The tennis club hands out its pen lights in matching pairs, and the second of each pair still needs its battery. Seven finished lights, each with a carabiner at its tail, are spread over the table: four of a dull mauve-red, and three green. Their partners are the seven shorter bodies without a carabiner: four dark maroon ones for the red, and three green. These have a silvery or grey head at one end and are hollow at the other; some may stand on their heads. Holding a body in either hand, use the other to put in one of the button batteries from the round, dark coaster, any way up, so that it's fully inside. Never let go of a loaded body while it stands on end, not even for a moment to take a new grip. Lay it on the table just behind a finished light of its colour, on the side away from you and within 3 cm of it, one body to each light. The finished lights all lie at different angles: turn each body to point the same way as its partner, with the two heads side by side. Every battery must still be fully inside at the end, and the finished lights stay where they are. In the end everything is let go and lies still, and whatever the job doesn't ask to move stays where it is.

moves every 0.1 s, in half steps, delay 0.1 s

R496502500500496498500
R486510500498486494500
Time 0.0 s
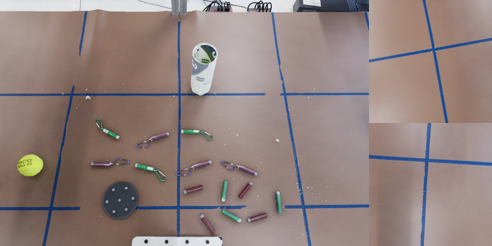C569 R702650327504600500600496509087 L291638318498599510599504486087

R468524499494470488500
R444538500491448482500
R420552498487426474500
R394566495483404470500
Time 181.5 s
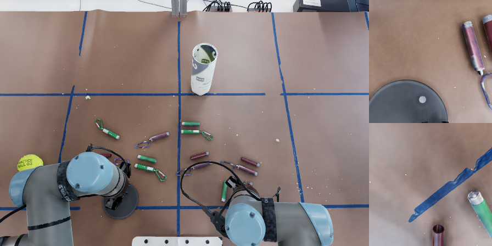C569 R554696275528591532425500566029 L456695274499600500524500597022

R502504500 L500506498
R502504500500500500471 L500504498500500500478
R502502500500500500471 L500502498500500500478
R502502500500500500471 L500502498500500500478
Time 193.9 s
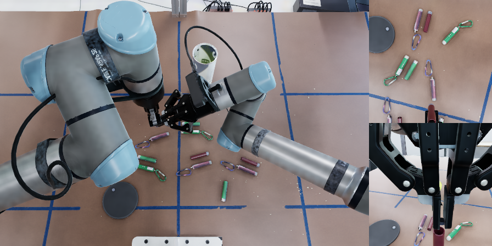C569 R483658316413542475473500596012 L482645317500600500472500596007

L500514496
L498512496
L498512496
L498512496
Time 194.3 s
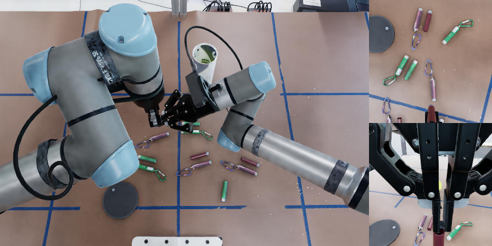C569 R483658316413542475473500596012 L482646317500600500472500596007

L500510496
L500508496
L500506496
L500506496
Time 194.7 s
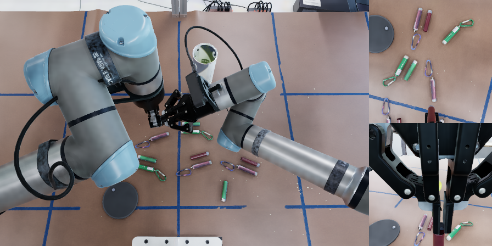C569 R483658316413542475473500596012 L482647317500600500472500596007

L500506496
L500504496
L500504498
hold
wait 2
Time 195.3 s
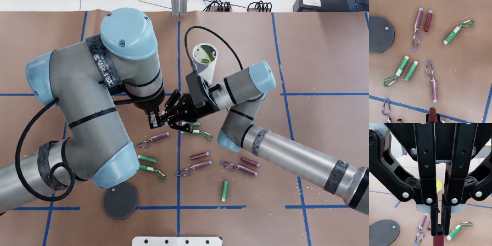C569 R483658316413542475473500596012 L482648316500600499472501596007

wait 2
L500498500500500500515
L500498500500500500515
L500486500500500500515
L500474500500500500515
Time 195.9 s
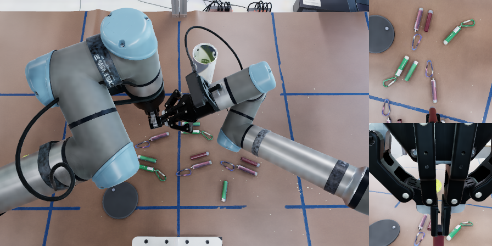C569 R483658316413542475473500596012 L482648316500600499472501596009

L500462500500500500511
L502452502
L500460502
L500470502
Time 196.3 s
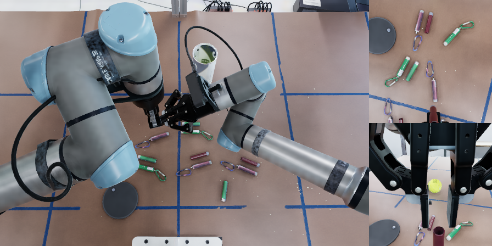C569 R483658316413542475473500596012 L482644316500600499472501596022

L500482502
L500488502
L500492502
L502494502
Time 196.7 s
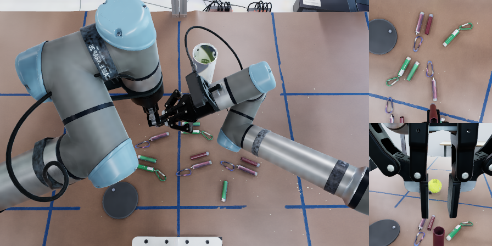C569 R483658316413542475473500596012 L482642316500600499472501596022

L502496502
hold
hold
hold
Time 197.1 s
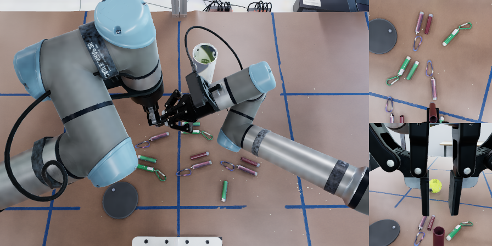C569 R483658316413542475473500596012 L482641316500600499472501596022

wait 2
L488500502
L478496505500502500500
L468492509500504500500
L462488513500508500500
L460486517500512500500
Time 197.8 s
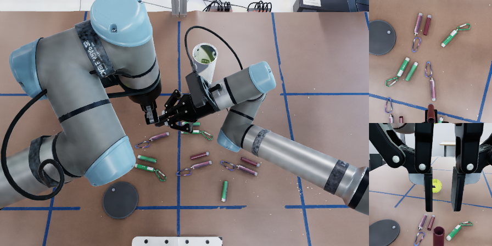C569 R483658316413542475473500596012 L481641317500600499473501596022

L461484521500514500500
L461484523500518500500
L461484525500520502500
L461486525500524502500
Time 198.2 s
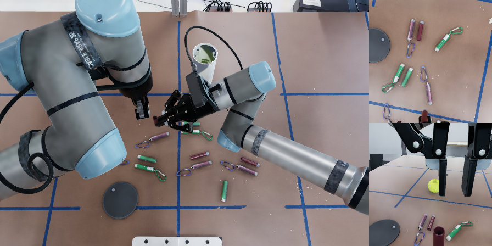C569 R483658316413542475473500596012 L476639319500600500480500598022

L461486527500526502500
L463486527500528500500
L463486529500530500500
L463486529500532500500
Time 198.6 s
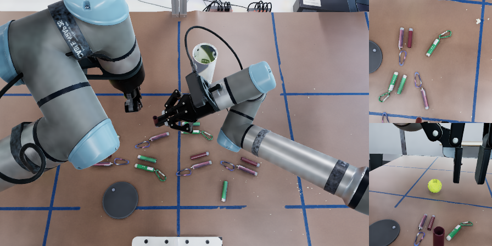C569 R483658316413542475473500596012 L471637323500600500491500600022

L463486529500534500500
R498512504506500484490 L463486529500536500500
R498524508509498468490 L463486529500538500500
R498534510515496454490 L463486529500538500500
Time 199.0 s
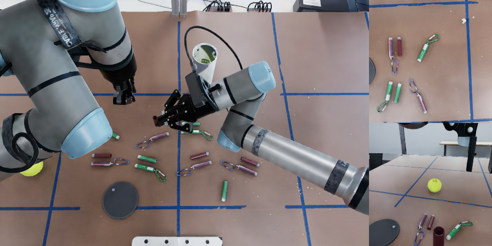C569 R483659316413544476473500596012 L468635326500600500503500600022

R498542512516496444490 L465486531500538500500
R500544514518494439490 L465486531500540500500
R502544514518494437490 L465486531500540500500
R502544512518494435490 L463486531500540502500
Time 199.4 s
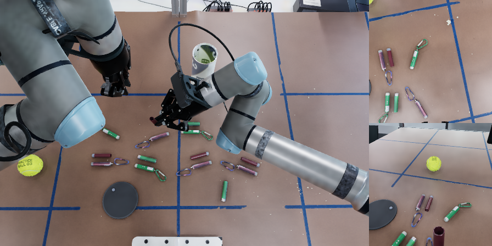C569 R482663318425563478472499596012 L464633329500600500520500598022

R502544510520494435490 L463486531500538502500
R504544510520494435490 L463488531500538502500
R502540508520494435490 L465488531500536500500
R500538508520492435490 L465488531500536500500
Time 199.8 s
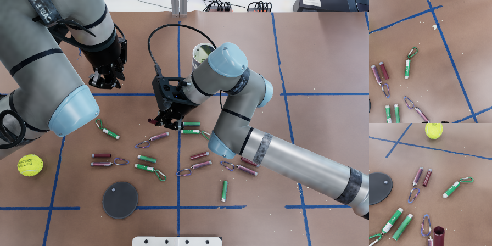C569 R482670320448584484469499595012 L459631334500600500538500593022

R502538508522492435490 L465488531498536500500
R500536510522492435490 L465488533500534500500
R500534510522492437490 L465488531500532500500
R500526506517494452490 L473490525500524502500
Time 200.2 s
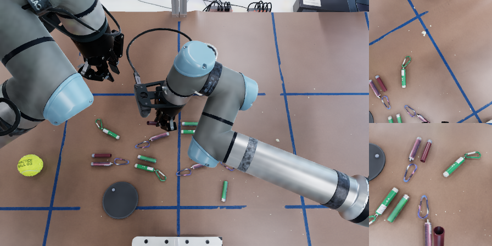C569 R482675321473596491467499594012 L455629338500600500551500586022

R500524506517496454490 L475492523500520502500
R500524506515496458490 L477492521500518502500
R500522506515496460490 L479492521498516500500
R498522506515496462490 L479492521500514500500
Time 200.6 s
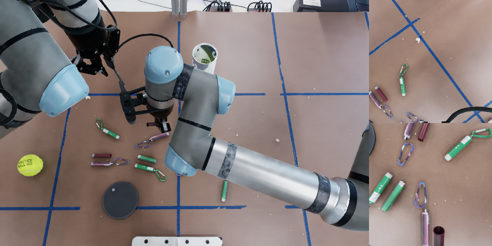C569 R482678322492600498465500594012 L452628340499600500558500581022

R498522506513496462490 L481492519500512500500
R498520506513496464490 L481492519500512500500
R498518506511496468490 L482492517500510500500
R498516506511496470490 L484494514500508500500
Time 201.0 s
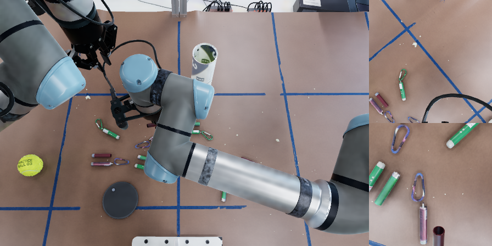C569 R482681323506600503464500593012 L451627342500600500562500578022

R498516504511498474490 L484494514500506500500
R498514504509498476490 L486496512
R498514504509498478490 L486496512500504500500
R498512504507498480490 L488496510
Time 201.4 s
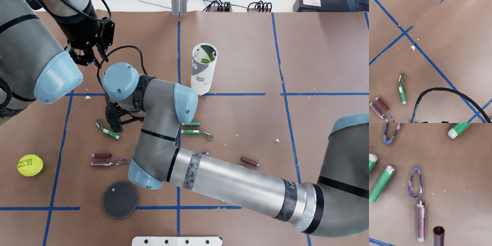C569 R482683324519598508463500593012 L449626344500600500565500576022

R496512502507498482490 L488498510498504500500
R496508502506498486490 L490498508
R496508500506498486490 L490498506
R498506500506498488490 L492498506
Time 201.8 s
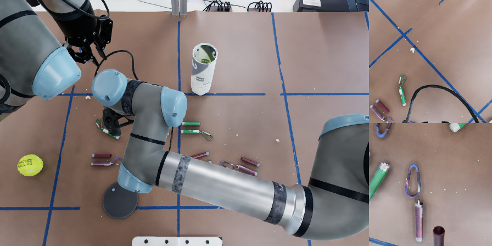C569 R482684325525596510462500593012 L448626345500600500566500576022

R498506500506498488490 L492498506
R498506502504498490490 L494498506
R498506502504500490490 L494498506
R496506502504500490490 L494498506
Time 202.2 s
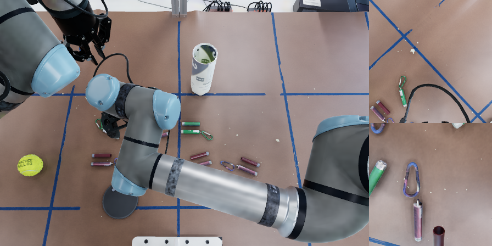C569 R482685325530595513461500592012 L447626346500600500566500575022

R496506500504500490490 L494496506
R496506500504500490490 L494496506500502500500
R496506500504498490490 L494496506
R498506500504498488490 L494498506
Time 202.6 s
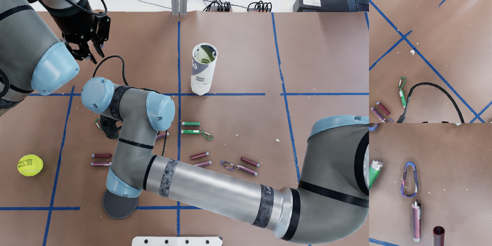C569 R482686326534593514461500592012 L446625347500600500566500575022

R498506502506498488490 L494498506
R498506500504498490490 L494498504
R498504500504500494490 L496498504
L496498502
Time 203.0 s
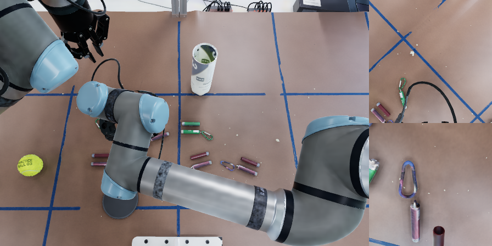C569 R482687326538591516461500592012 L446625347500600500567500575022

hold
hold
hold
hold
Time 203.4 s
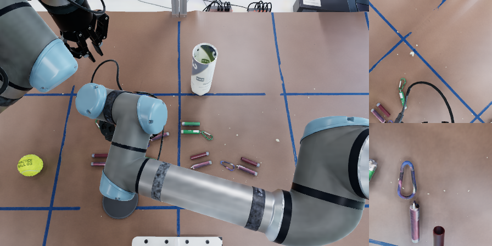C569 R482687326539591517461500592012 L445625347500600500567500575022

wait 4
R500510500
R500520500
R498530498500504500490
R498536498
R498534498500506500490
R498530498
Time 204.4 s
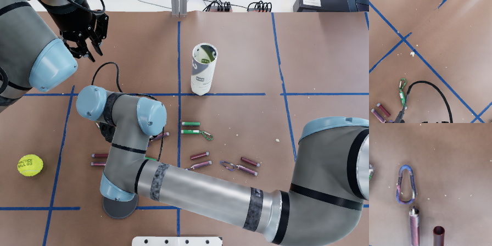C569 R482691325539591516462500593012 L445625347500600500567500575022

R498524500
R498522500500504500490
R498520500
R500518500
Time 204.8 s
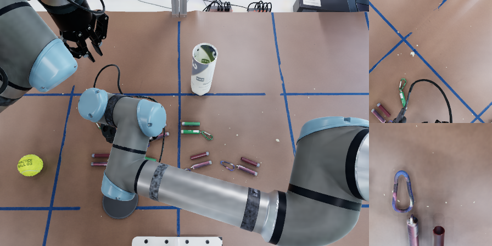C569 R482693325540590516463500593012 L445625347500600500567500575022

R500516500
R500514500
R500510500
R498508500
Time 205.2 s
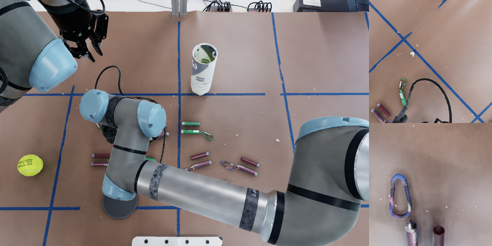C569 R482696325540590516464500593012 L445625347500600500567500575022

R498506500500502500514
hold
hold
hold
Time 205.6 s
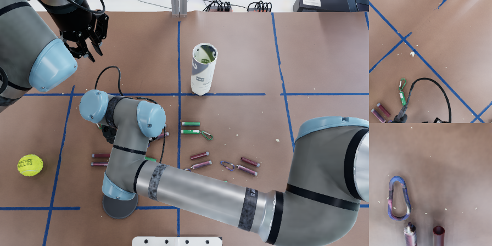C569 R481696326540590515465500594013 L445625347500600500567500575022

hold
R500500500500500500489
R500500500500500502489
R500500500500500502489
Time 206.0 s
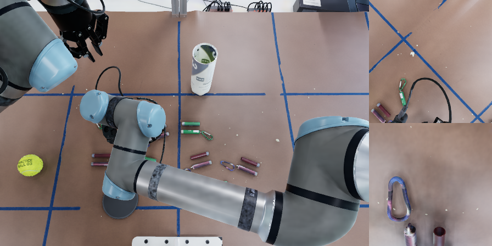C569 R482696325540590515465500594026 L445625347500600500567500575022

hold
hold
R504502500
hold
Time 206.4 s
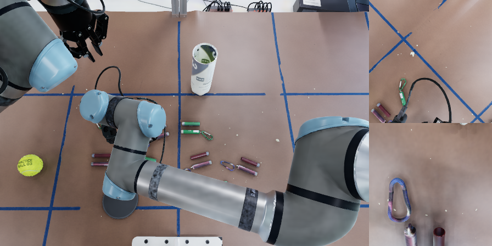C569 R481696325539591515465499594014 L445625347500600500567500575022

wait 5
R500498500
R500496500
R500484500
R498472500
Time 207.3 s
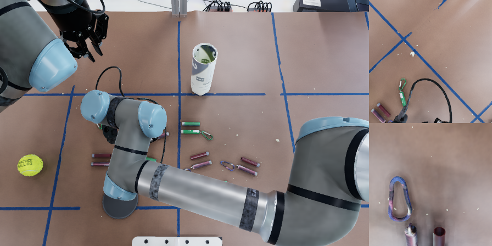C569 R482696325539591515465500594014 L445625347500600500567500575022

R498462502
R500456502
R502454504
R502452502
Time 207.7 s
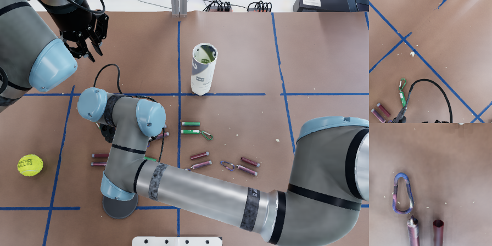C569 R481692325539591515465499594014 L445625347500600500567500575022

R502462502
R502474502
R500484502
R500492502
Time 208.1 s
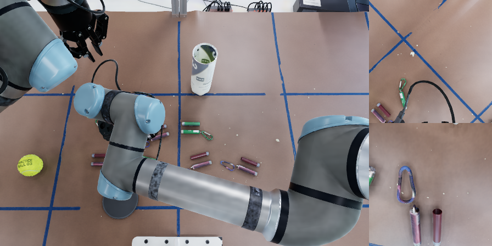C569 R481687325539591515465499594014 L445625347500600500567500575022

R500496502
hold
hold
hold
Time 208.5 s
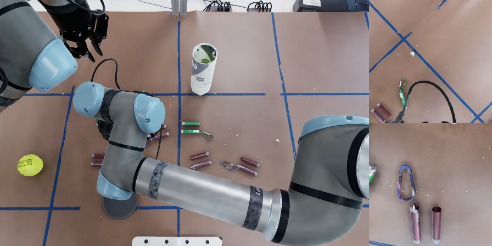C569 R481687325539591515465499594014 L445625347500600500567500575022

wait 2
R500502500518542505508
R500502500536584513508
R500502500553624519508
R498500500565648524508
R496498500571662526500
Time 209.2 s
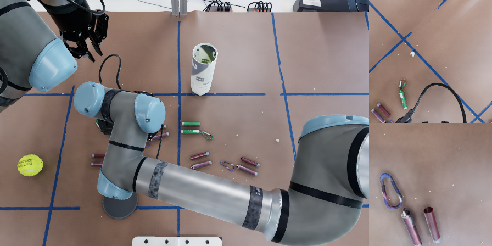C569 R482687325540590515501484599023 L445625347500600500567500575022

R496498500575668528500
R496498500577674528500
R496498500579678530500
R496498498581684530500
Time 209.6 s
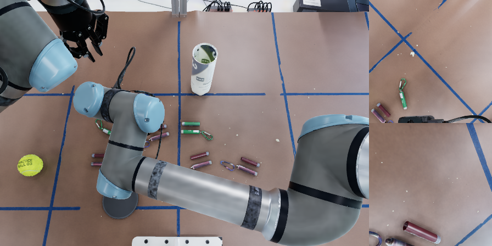C569 R482687326540590515554464576023 L445625347500600500567500575022

R496498498583690532500
R496498498585694532500
R498498500587700532500
R498496500589704534500
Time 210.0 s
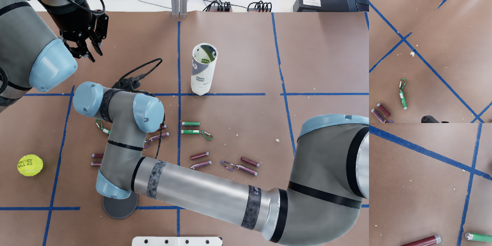C569 R482687325540590515591459508023 L445625347500600500567500575022

R498496500591710533500
R498496500593714535500
R498496500597720535500
R496496500581682530500
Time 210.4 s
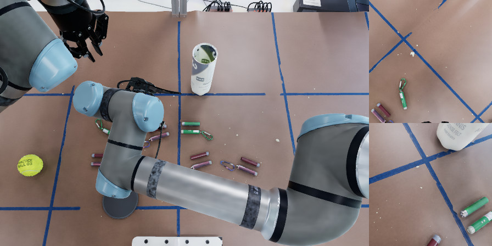C569 R482687325540591514581472449023 L445625347500600500567500575022

R496496500565646522500
R496496500548608517500
R496496500532572511500
R498498500518540507500
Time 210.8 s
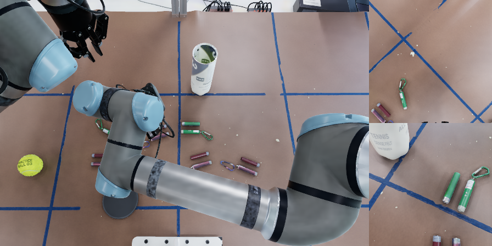C569 R482687325540590514539497408023 L445625347500600500567500575022

R498498500508520504500
R498498500504510502500
hold
hold
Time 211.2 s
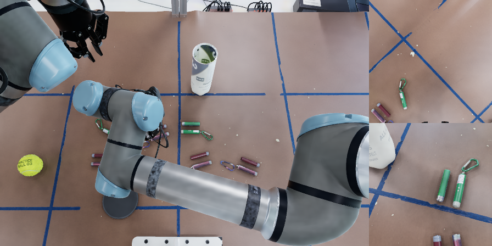C569 R482687325540590514527503404023 L445625347500600500567500575022

R492500492500502502500
R473504471500506508500
R444510440503514518500
R411516400503524528500
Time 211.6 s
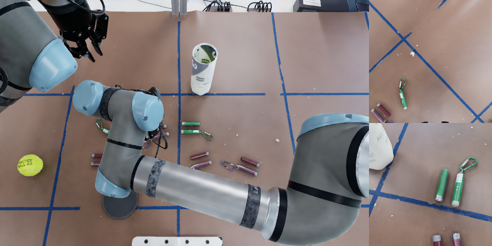C569 R481687325539591514525504403023 L445625347500600500567500575022

R384520359503532538500
R369522330501542544500
R358516304497548548500
R356508290493552550500
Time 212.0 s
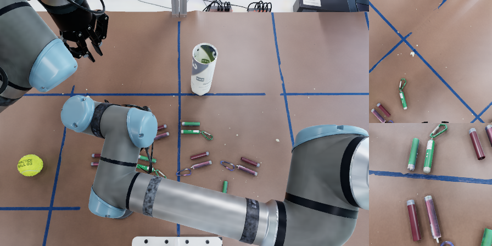C569 R467689308525596511508509401023 L445625347500600500567500575022

R364500288489552548500
R378492299487550542500
R399488327487542536500
R426490366489532526500
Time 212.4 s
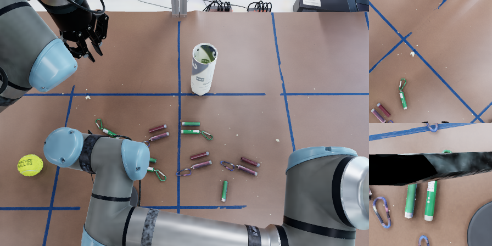C569 R450689284507600504484505401023 L445625347500600500567500575022

R453492409492520516500
R472496445494510510500
R487500468496504504500
R493502482
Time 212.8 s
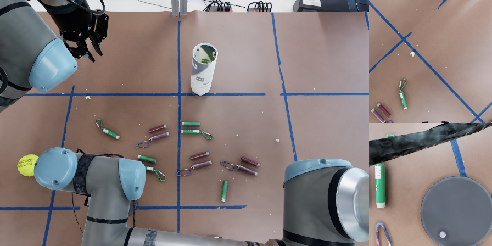C569 R445687274501600500475500403023 L445625347500600500567500575022

R498504488
R500504492
R500504494
R500502496
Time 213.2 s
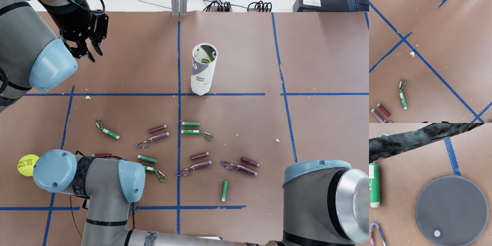C569 R444688272500600500475500403023 L445625347500600500567500575022

hold
hold
hold
hold
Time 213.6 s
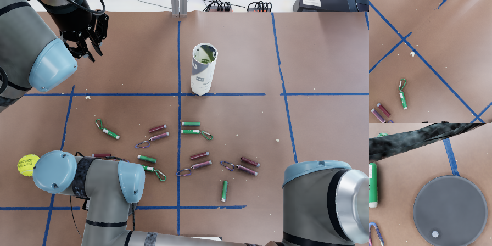C569 R444688272500600499476499403023 L445625347500600500567500575022

hold
R506506502
R508510500
R512514500
R512516500
R510516500
R508516498
R506516498
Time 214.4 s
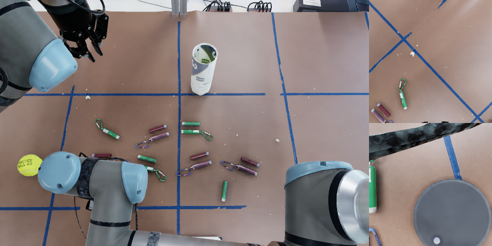C569 R446690272501600499476500403023 L445625347500600500567500575022

R506516498
R506516500
R506514500
R504512500
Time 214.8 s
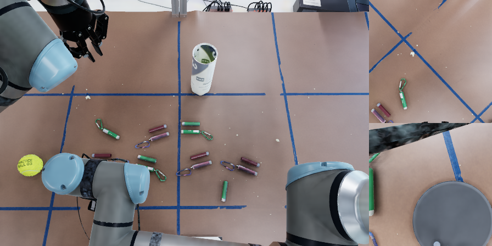C569 R447692272501600499476499403023 L445625347500600500567500575022

R504510500
R502510500
R502510500
R502510500
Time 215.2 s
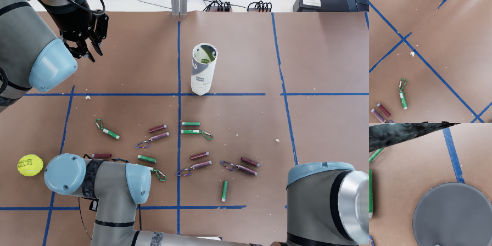C569 R447693272501600499476499403023 L445625347500600500567500575022

R502510500
R502510500
R502510500
R502510500
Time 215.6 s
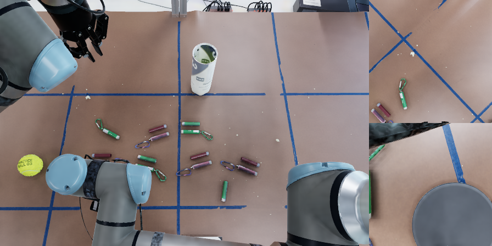C569 R447694272501600499476499403023 L445625347500600500567500575022

R502510500
R500510500
R500510500
R500508500
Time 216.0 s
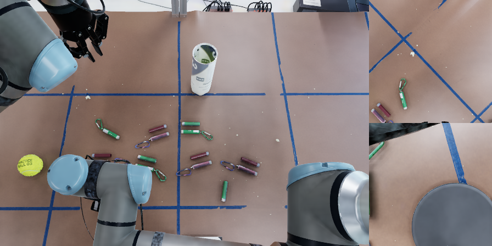C569 R447695272501600499476500403023 L445625347500600500567500575022

R500506500
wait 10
R500502500
hold
hold
hold
hold
R500500500
R500498500
hold
hold
R500498500500500502477
